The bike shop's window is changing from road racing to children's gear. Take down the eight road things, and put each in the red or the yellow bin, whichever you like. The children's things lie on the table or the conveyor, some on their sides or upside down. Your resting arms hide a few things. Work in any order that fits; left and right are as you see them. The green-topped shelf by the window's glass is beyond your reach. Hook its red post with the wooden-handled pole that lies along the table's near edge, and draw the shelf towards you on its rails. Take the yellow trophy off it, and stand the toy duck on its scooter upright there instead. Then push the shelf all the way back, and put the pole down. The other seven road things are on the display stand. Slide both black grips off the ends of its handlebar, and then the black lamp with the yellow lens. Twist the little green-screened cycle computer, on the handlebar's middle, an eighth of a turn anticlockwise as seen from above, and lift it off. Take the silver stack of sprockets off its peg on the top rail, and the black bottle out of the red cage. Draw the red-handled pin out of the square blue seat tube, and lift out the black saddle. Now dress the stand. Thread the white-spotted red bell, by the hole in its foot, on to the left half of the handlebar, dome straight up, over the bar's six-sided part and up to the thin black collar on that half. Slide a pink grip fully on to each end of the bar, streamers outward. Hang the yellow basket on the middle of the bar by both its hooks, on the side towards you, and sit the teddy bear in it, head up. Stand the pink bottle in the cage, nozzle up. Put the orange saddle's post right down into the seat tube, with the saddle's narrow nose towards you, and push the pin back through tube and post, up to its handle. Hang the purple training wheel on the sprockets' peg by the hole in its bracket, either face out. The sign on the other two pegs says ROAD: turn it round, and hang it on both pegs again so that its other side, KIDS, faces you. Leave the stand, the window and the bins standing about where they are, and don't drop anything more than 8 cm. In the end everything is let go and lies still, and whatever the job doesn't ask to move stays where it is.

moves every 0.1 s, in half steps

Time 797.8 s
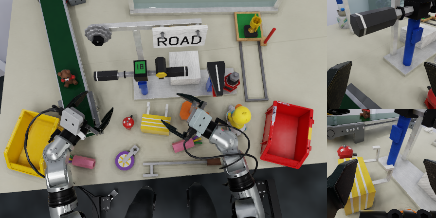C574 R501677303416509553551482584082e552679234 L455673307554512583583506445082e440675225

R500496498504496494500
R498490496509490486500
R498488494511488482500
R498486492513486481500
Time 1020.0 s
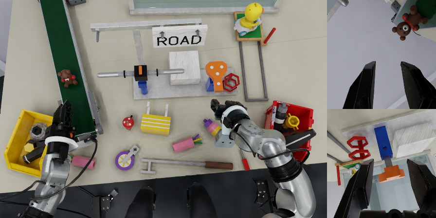C574 R536676305483576563403474504041e570653240 L434663303497516599429569487029e424651214

R489508473488514545500
R489508475488516551500
R487508475485518555500
R485510473483520559500
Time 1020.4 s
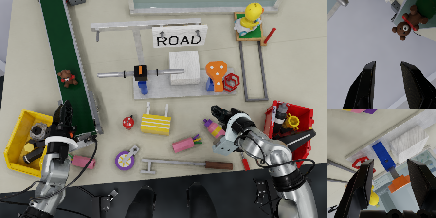C574 R536679301467575558416449518041e572658234 L434663303497516599429569487029e424651214

R485506475483524563500
R487506475483524561500
R489504477485524559500
R493500480486522553500
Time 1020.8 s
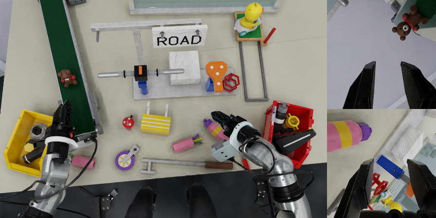C574 R534682296452567557442427536041e572663227 L434663303497516599429569487029e424651214

R495500480486522549500
R495500480486520545500
R497502478486518545500
R499502478486518543500
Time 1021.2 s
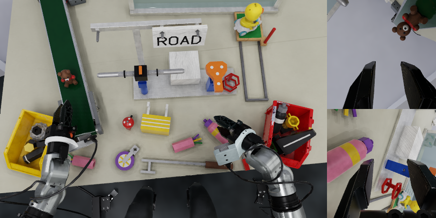C574 R535684293443558559468419549041e571667220 L434663303497516599429569487029e424651214

R499500478486520543500
R501500476486520541500
R503502474484520541500
R505502474484522539500
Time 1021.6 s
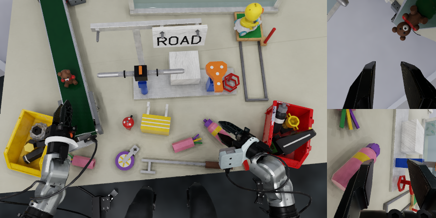C574 R537685289439550562495420560041e569670214 L434663303497516599429569487029e424651214

R507502474484522539500
R509502472484522539500
R511502470484524539500
R513502469484524539500
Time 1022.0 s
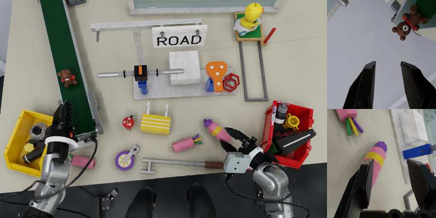C574 R540686284439543567522428566041e567672206 L434663303497516599429569487029e424651214

R516502467484526537500
R520502465482526539500
R522502463480528539500
R526502459480530539500
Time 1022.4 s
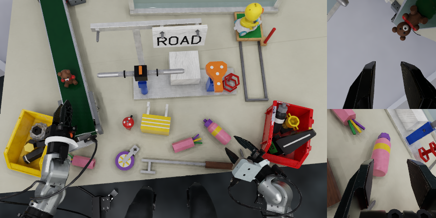C574 R545688279444538574548443566041e563673198 L434663303497516599429569487029e424651214

R526504455478532537500
R528506453478532537500
R528506453478532535500
R528508453478532533500
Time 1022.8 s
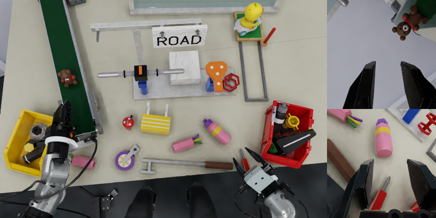C574 R552689271453537580571462559041e559671189 L434663303497516599429569487029e424651214

R528512453477532529500
R526516455477532527500
R524520457477532527500
R522526461475532527500
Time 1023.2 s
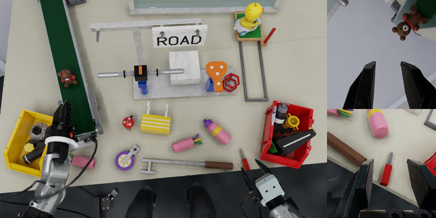C574 R558692264464541584587481546041e555669183 L434663303497516599429569487029e424651214

R518530463475532527500
R514532467477530525500
R509532468479528523500
R503522480485516515500
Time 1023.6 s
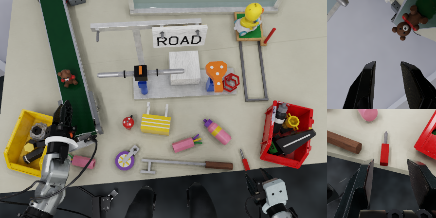C574 R562696260474547584595497531041e553668181 L434663303497516599429569487029e424651214

R495512486492506510500
R492504492496500504500
R490502494
R490504492
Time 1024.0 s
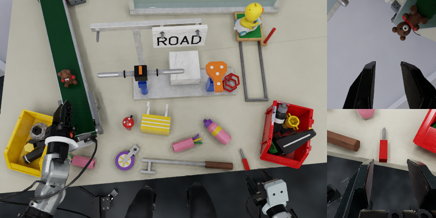C574 R562697259476548584596499529041e553668181 L434663303497516599429569487029e424651214

R490504492
R490502496
R492500498
R496502498
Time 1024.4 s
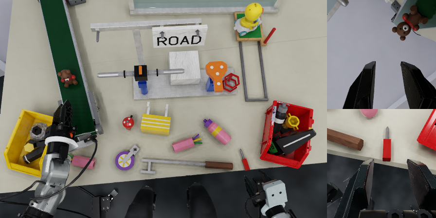C574 R561697258474549583596500529041e553668180 L434663303497516599429569487029e424651214

hold
hold
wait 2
R495510512498504500500
R489518522498506502500
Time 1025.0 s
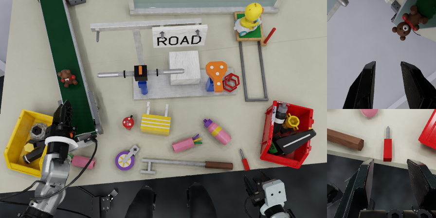C574 R560698260475549584596501528041e553668181 L434663303497516599429569487029e424651214

R489518520498506500500
R491516516
R495514516500504498500
R495512520
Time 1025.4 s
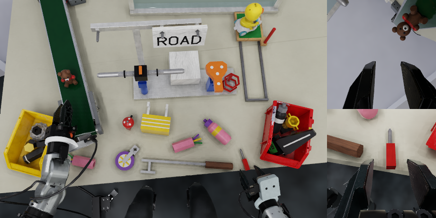C574 R559700263477548584597501526041e552671183 L434663303497516599429569487029e424651214

R497512512
R497510512
R497508512
R497508516
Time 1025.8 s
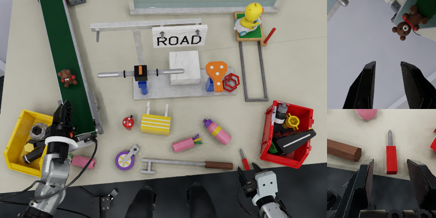C574 R558702265477548584597501525041e552673185 L434663303497516599429569487029e424651214

R497510514
R497508512
R498506506498500498466
R500506500496500500466
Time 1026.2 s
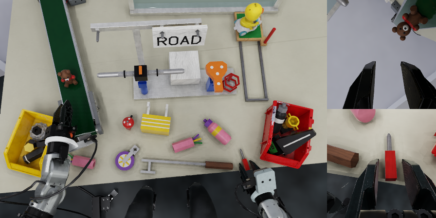C574 R558702267478548585597501525020e552674187 L434663303497516599429569487029e424651214

R498504498496498500479
R498504498
R498504498496498500495
R498504498
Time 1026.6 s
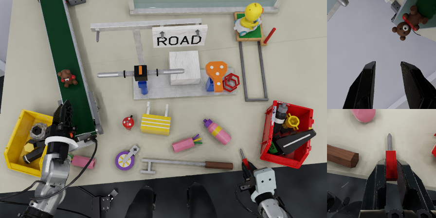C574 R558702267478548585597500525012e553674187 L434663303497516599429569487029e424651214

R498504498
R500504498
hold
hold
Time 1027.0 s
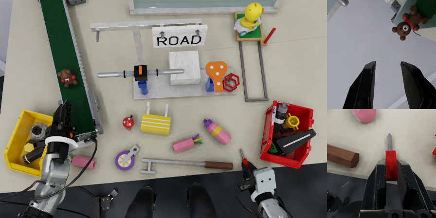C574 R558702267477548585597501526012e553674187 L434663303497516599429569487029e424651214

hold
R500494500
R500486498
R500474498
R502464500
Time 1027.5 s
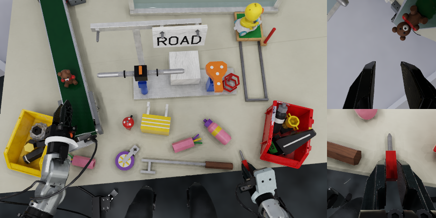C574 R558702266477552582597502526012e553674187 L434663303497516599429569487029e424651214

R497454514506508504490
R491450526510514510490
R486462541511526517490
R486476549509536520490
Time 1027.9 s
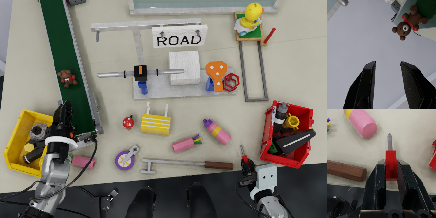C574 R556696270482549586598509515012e553677192 L434663303497516599429569487029e424651214

R493488556503540512490
R499496556498542502490
R510492554496542492490
R520484555499542486490e478524583
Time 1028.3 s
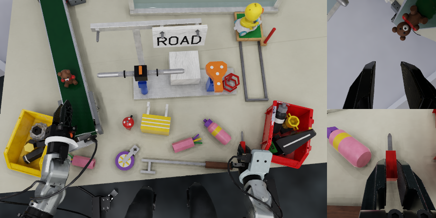C574 R556695280503549587599511491012e547684206 L434663303497516599429569487029e424651214

R509468566504530490490e484514587
R484462577510516498490
R446464584510494502490
R418478582504478502490
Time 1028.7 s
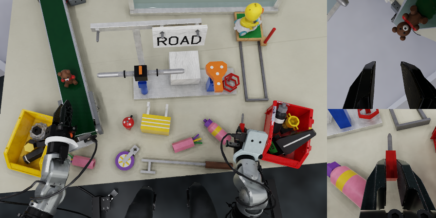C574 R552691293509547588598509485012e544685221 L434663303497516599429569487029e424651214

R410484576500470496490
R415486568498470492490
R435484555499476488490
R448486548499482486490
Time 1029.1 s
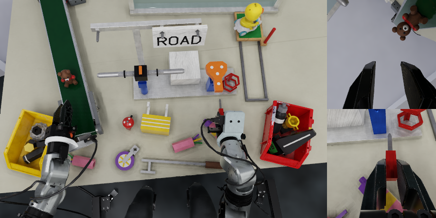C574 R539690303496551586600505502012e543683232 L434663303497516599429569487029e424651214

R468486537501490488490
R481484531504494492490
R493482530508498496490
R495476532510500498490
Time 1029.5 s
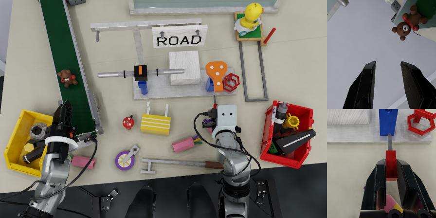C574 R537692307495554584600500505012e543681236 L434663303497516599429569487029e424651214

R495474528510500500490
R495474522510500500490
R495474516510500500490
R495472516512500501490
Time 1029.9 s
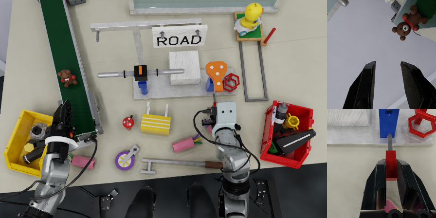C574 R536692308495555584600501506012e543680237 L434663303497516599429569487029e424651214

R495472516512500501490
R495472516512500501490
R495478512510500500490
R498486506
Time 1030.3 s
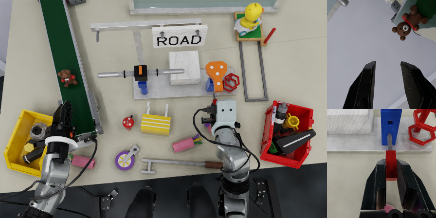C574 R536689309494551586600501506012e543680238 L434663303497516599429569487029e424651214

R500492502
hold
hold
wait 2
R500498504498502500490
